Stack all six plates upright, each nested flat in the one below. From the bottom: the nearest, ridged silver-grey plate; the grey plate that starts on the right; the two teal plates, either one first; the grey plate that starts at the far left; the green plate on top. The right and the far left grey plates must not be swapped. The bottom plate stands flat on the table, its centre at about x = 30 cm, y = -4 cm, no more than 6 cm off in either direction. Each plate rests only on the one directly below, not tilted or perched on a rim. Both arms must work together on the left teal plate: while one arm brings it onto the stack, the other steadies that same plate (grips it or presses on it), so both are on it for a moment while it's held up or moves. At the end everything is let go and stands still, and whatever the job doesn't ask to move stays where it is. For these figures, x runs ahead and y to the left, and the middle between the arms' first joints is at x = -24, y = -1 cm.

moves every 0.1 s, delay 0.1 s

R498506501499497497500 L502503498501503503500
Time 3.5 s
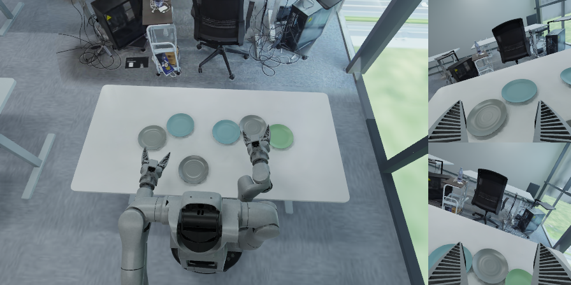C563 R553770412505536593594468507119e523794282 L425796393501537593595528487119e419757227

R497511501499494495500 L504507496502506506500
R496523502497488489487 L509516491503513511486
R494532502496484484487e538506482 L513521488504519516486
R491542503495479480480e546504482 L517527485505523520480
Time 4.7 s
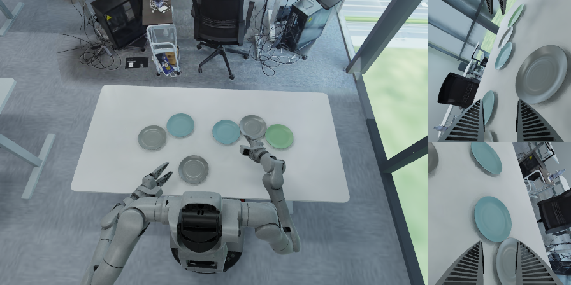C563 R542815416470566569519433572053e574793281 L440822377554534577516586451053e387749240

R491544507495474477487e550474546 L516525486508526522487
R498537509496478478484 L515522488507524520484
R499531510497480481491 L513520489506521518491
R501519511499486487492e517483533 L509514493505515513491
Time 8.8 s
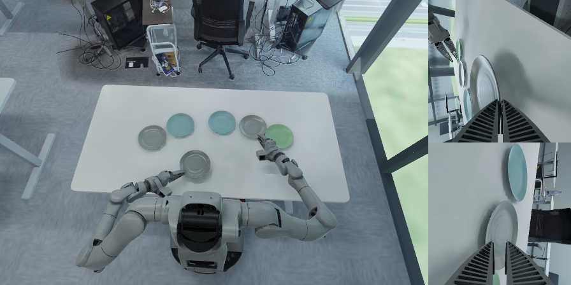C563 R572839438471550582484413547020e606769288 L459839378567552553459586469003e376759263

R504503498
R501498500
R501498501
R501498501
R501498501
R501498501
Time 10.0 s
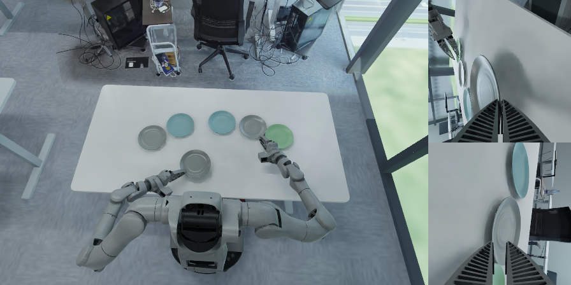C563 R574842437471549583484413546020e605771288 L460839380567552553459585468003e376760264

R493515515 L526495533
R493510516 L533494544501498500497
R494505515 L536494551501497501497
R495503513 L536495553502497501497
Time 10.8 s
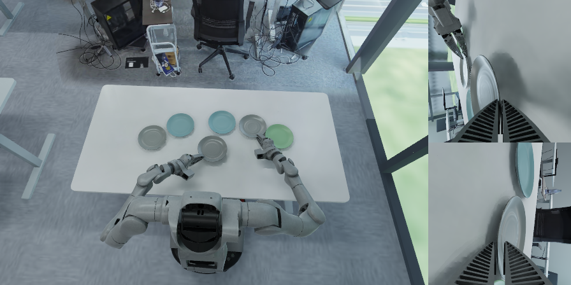C563 R571848446471548583485412546010e599778295 L485842406564553555460585466003e386780287

R500504498499499500495 L505515512
R500503499 L502516506
L501515503
R498494500 L502507502500500501514
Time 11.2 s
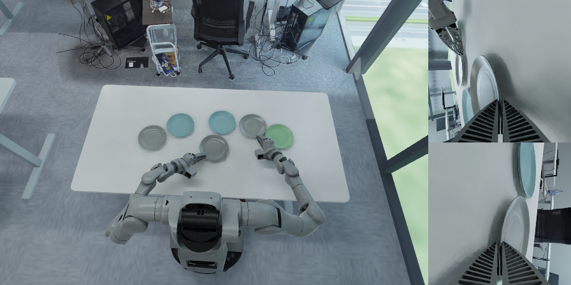C563 R571849445471549582484413546004e599778295 L487849410564553556460585466003e388783292

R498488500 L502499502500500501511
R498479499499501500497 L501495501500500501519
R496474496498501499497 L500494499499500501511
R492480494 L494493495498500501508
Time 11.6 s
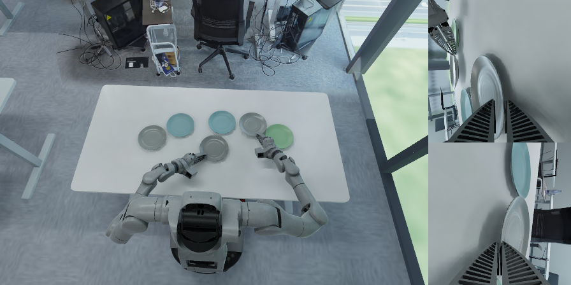C563 R570843445471549582484413547002e601776294 L487849410563554556459584465020e388783292

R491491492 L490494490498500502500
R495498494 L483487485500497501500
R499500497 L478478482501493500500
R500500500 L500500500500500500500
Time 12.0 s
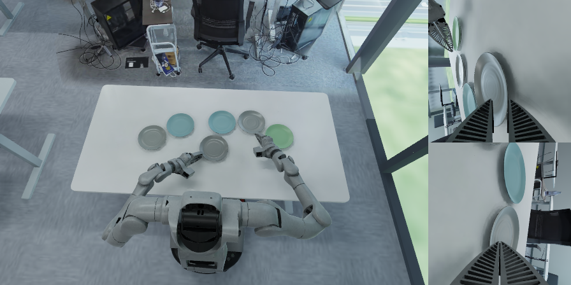C563 R567839443471550582484413547000e603774292 L481842408560555558459584464024e386781288

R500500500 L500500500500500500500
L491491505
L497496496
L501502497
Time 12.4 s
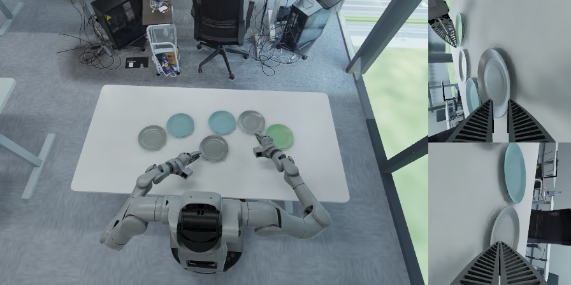C563 R567839443471550582484414548000e603774292 L479840408559554560460584464024e385780285

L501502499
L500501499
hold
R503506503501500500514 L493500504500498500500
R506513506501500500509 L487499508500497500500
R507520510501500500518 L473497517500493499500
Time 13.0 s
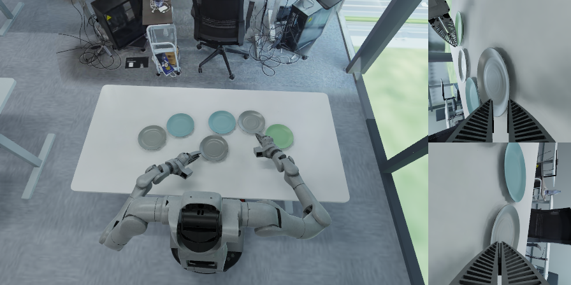C563 R568840444472550582484413547005e602774293 L478840408559554560460584463024e385779284

R508521514501500501511 L462496524501491499500
R504514515501500501510 L453497530501488499500
R500506516501500500505 L448497533501487498500
R495502515 L446498536502486498500
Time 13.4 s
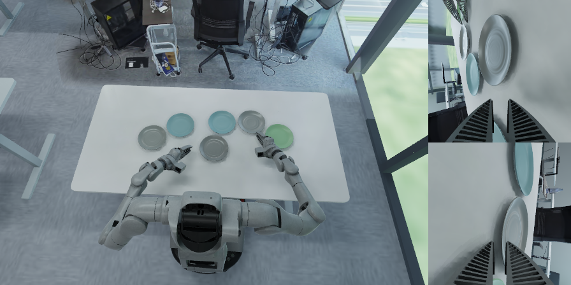C563 R571848448472549582485413547020e598778298 L462839419550553568467585459024e384779284

R493501514 L445501537502486498500
R493501513 L451504533501488498500
R494501512 L456505531501489499500
R496501507 L469503523502492499500
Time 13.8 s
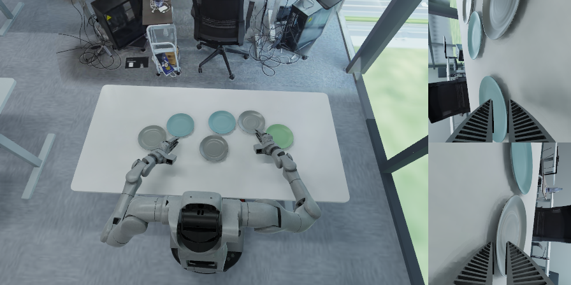C563 R570848454472549583485413546021e596780302 L442840433538551577477586455024e385780286

R497501502 L478502516502495499500
R498502499 L489501508
R498503499 L496499504
R498502499 L499499502
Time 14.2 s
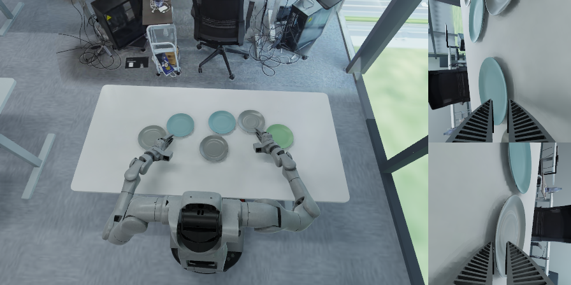C563 R570848455472549583485413546021e595781304 L434841439534549580480587455024e385781289

R498502499
R498501499
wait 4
R498501502
R496503505
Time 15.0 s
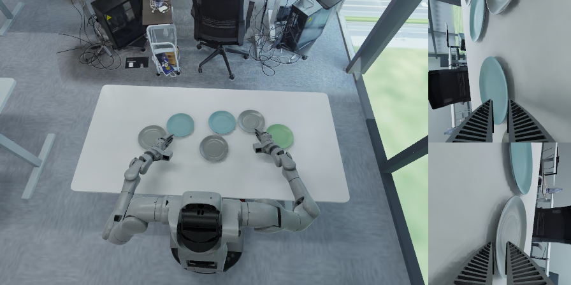C563 R569848455472549583485413546021e595781304 L434841439534549580481587455024e385781289

R498502504500500500488
R500500502500500500488
R502502500500500500486
R502503499500500500495
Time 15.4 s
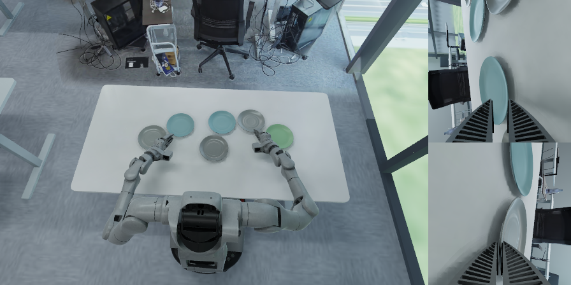C563 R568849456471549582484413546005e594782305 L434841439534549580481587455024e385781289

hold
hold
R501494500
R501488500
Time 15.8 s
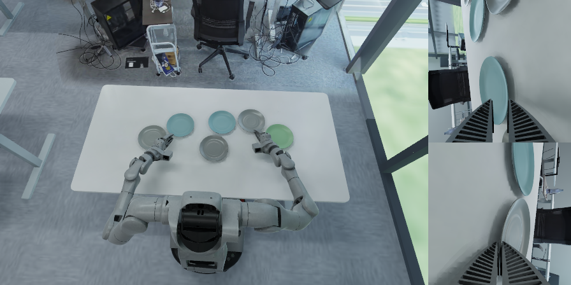C563 R568850456471549582484413546004e594781305 L434841439534549580481587455024e385781289

R500478499499501500497
R499471497
R496477494499500500497
R495488492
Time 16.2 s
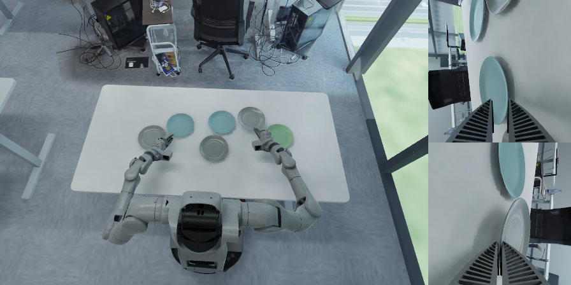C563 R566841455471550582484413547004e597779303 L434841439534549580481587455024e385781289

R498494495
R501497498
R503498500
R503498501
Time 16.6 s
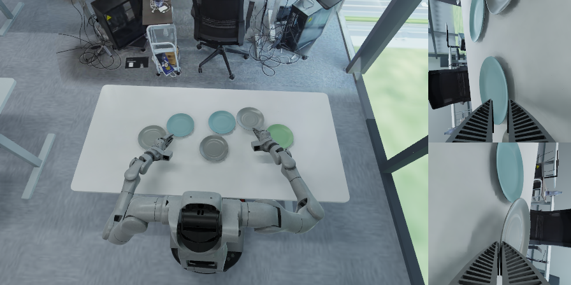C563 R565839453471551581484414548004e598778301 L434841439534549580481587455024e385781289

R503498502
R503498501
R502498501
hold
hold
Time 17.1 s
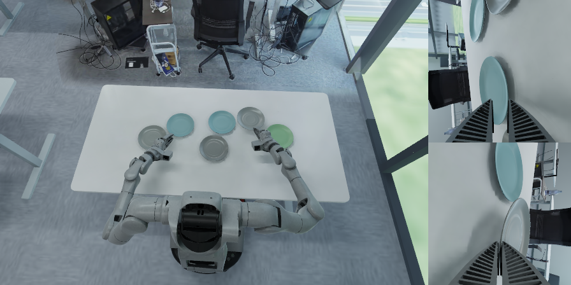C563 R565839453471550581484414548004e598778301 L434841439534549580481587455024e385781289

hold
R494499495499499499497 L501506502
R488499489499497499497 L501512505
R476498477499494499497 L504516509
R466499467499491499497 L504515513
R457500458498489499497 L505509515
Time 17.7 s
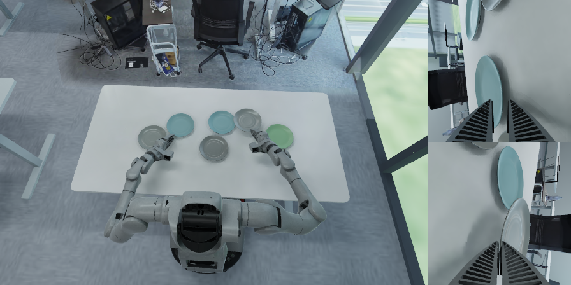C563 R558838448467552579480414548004e600776298 L435846441534549580480587455024e386782292

R453500454498488499497 L505503515
R450501452497487498497 L505501514
R451503451497487498497 L505501514
R451503452498487498497 L502501508500499500483
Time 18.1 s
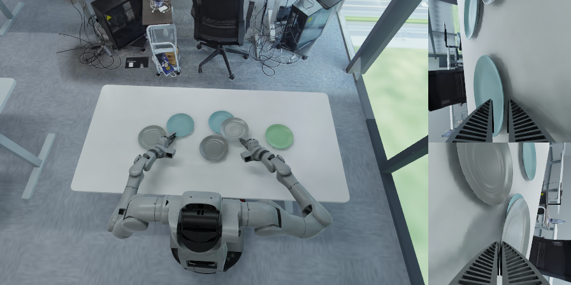C563 R539837431456554571472416546004e604773292 L437848447534549580480587455024e388783297

R451504452498487498497 L500500503500499500483
R454507455498488499497e498503490 L500503499499500500486
R458508459498489499497e495506491 L500504498499500500495
R470512470498493500497 L501503498
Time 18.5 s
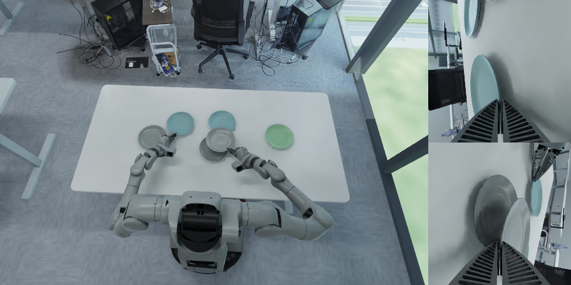C563 R520838415446557562462418543004e604771288 L437849448533549580481587455004e389784299

R479515480499495500497 L501501499
R489517489 L501495499
R494516496 L501490499
R496506500499499499514 L502480498499500501496
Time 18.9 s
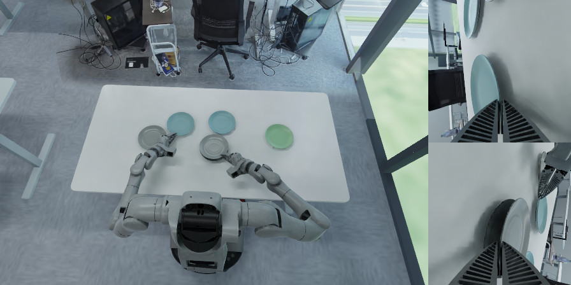C563 R513844408443558558459419542004e602774287 L438848448533550580480587454004e388784299

R496497501498499499511 L505475495
R496492502493499493520 L508479494499500500496
R497492502488500487512 L510489492
R496488504488500486512 L506496495
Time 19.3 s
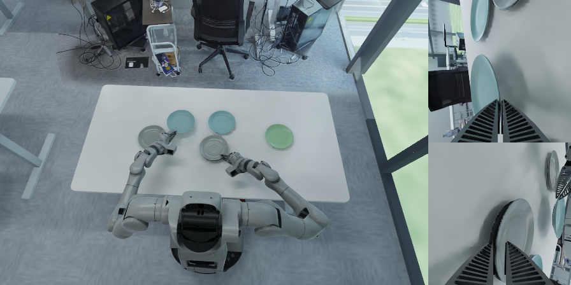C563 R513845407447568552453426549020e601776291 L439840447533551579479586453004e388783297

R496488505489499487508 L502500497
R500488503495499493505
R503487501
R512490491505500505500
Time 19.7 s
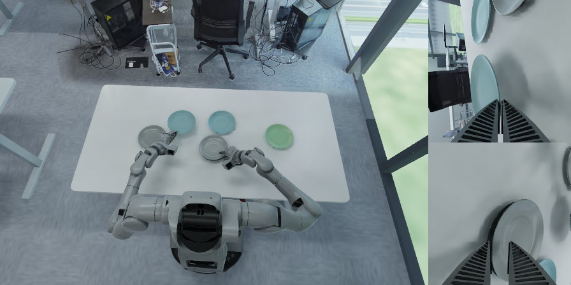C563 R513841407457580542444440557029e599777300 L440839446533551579479586453004e388783296

R517490484509500510500
R522496472510499512500
R523498467510499512500
R518507467505498509500e509478455
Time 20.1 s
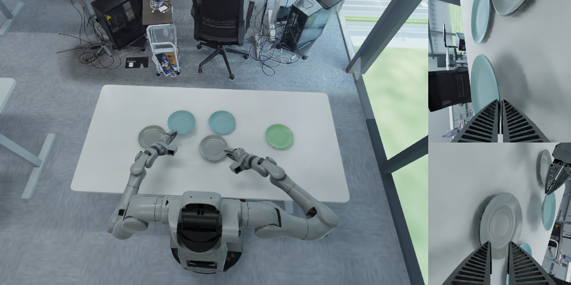C563 R520831406447563556455423545029e608766287 L440839446533551579480586453004e388783296

R512514470501498506500e495501462
R506510483500500504500
R501507491
R500503497
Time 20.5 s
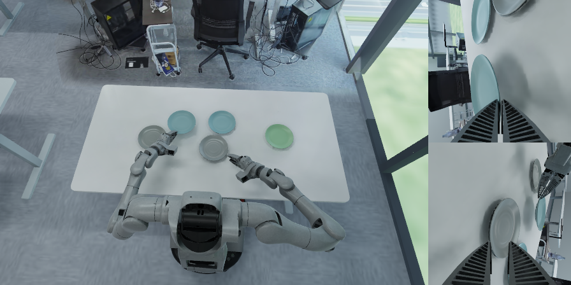C563 R524833398442556558461417541029e609761275 L440839446533551579480586453004e388783296

hold
hold
hold
L507499495499502500496
L514499491500504500496
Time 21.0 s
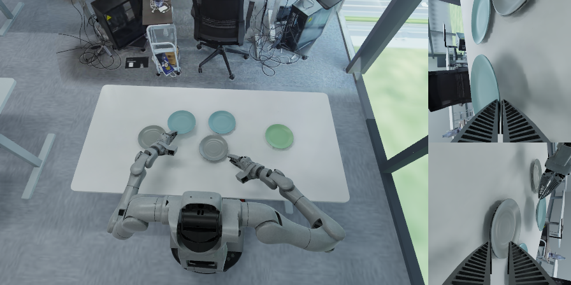C563 R524833398442556558461417541029e609761275 L441839445533551579480586453004e388783295

L528498480500508500496
Re495508496 L540498471500511500496
Re494509495 L549498463500514500496
R501499502 L554497459500515500496
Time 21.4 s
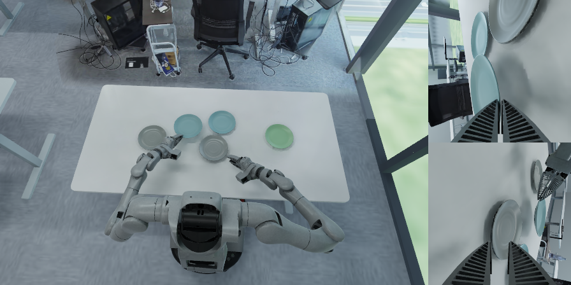C563 R524834397441557558461418541029e608762274 L452838436542551575475586456004e386782293

R496498507501500501500 L556497458501516500496
R490498510503500502500 L556497458501516500496
R484499514503500503500 L550498462500515500496
R482500518503500503500 L545497466500513500496
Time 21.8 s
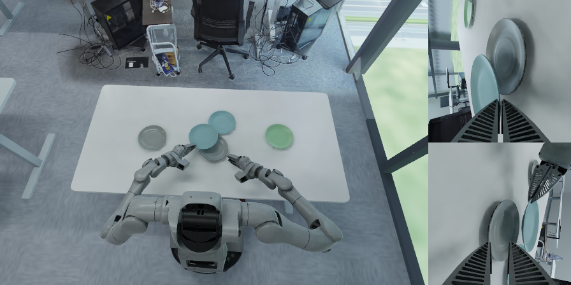C563 R521834399440555559462416539029e606765276 L474836419558551564466586462004e385780290

R484499520503501502500 L532498475501509500496
R487500518503501502500 L521499483501506501496
R488502513 L510500492500503501496
R489503511 L504500497
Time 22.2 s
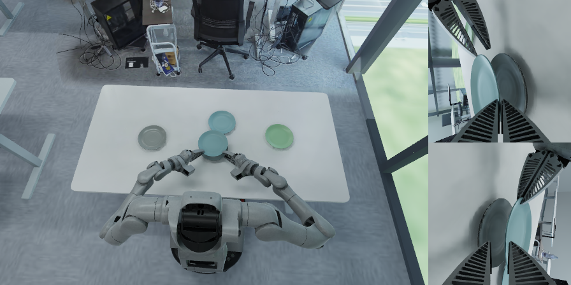C563 R516835406439551561464414537029e603771279 L485835410564550558462586467004e384780290

R492502506500500500472 L501500499
R496500503500500500471
R497500500500499500489
R496500499
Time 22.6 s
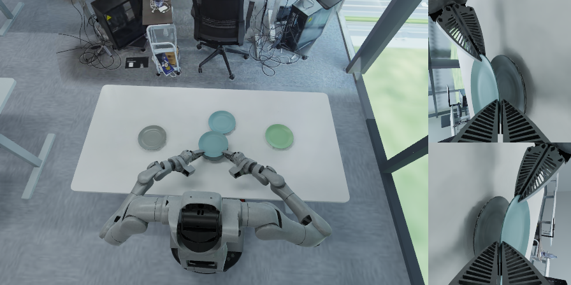C563 R515835408439551561464414536004e601774281 L485836410564551557462586467004e384779290

R496501499
R497501498
R497503498499500500497 L502502499
R497505498498500500497 L502505499499501499496
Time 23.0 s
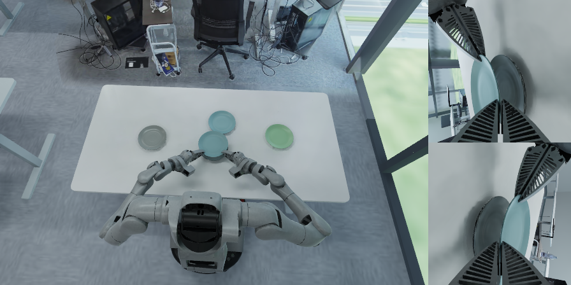C563 R514836408439551561464414536004e601774281 L485836410564551557461586467004e384779290

R497509498497500501497 L502508499497501499496
R497511499496499501497 L502510500497500500496
R497511499496499501497 L502511500497500500496
R497510499496500500497 L502510500497500499496
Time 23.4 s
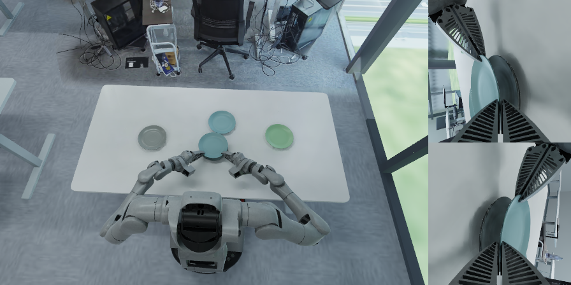C563 R514840408439553559464415540004e600776283 L485840409564553555461585464004e384780292

R497509499497500500497 L501509500497500499496
R497507499497500501497 L501507500497500500496
R497505499 L502505500
R497504499 L502504500
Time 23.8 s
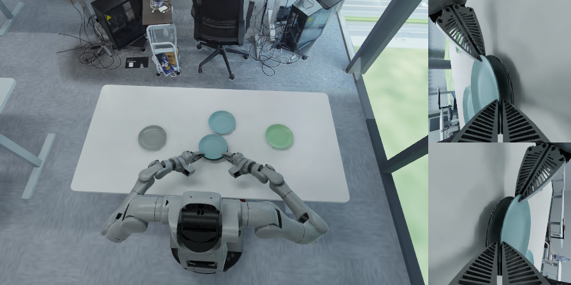C563 R514843408440555557464417543004e599777284 L485843409564555553461583461004e385781293

R496499500501499497514 L502500500500500503514
R495495501503499494511 L503495502502501507510
R495491501495499489520 L502492503495501513519
R497492500486499484512 L499492504486500517512
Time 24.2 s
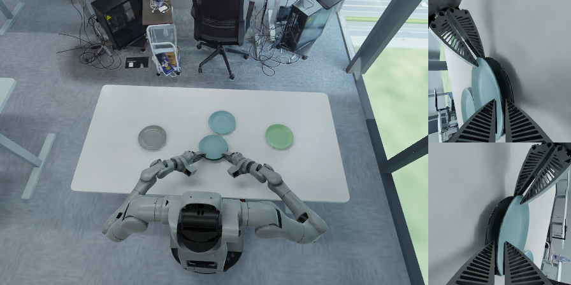C563 R514843408443560556459420544015e598778286 L486844408560561551454579460015e386781296

R496487504487499484513 L499487507486499516512
R498487506489500486509 L498487509489499514508
R501487504495500493505 L496488506495499507500e496491532
R503486501 L493488502e482483512
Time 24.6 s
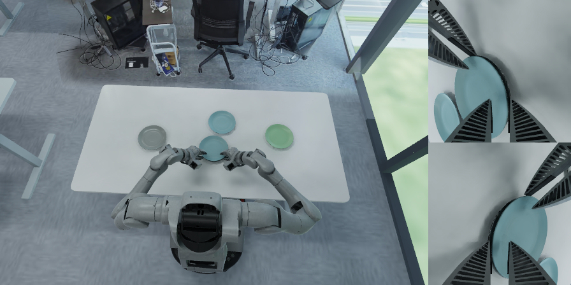C563 R514842407457580542444440557029e596780298 L486842408545581538439559448028e390783310

R515488496504503504500 L476491492503496500500
R524487494507505507500 L468490483504493498500
R520499515508506508500 L453498483504491497500
R512507540508506509500 L441504489505490496500e468462446
